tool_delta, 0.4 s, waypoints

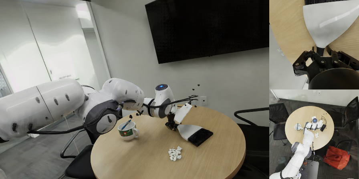R 158 537 913, 19 92 35, -76 36 -54, 59. Camera 560, -6 25 97, 97 23 0

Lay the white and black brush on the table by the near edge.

R500500500500500500461
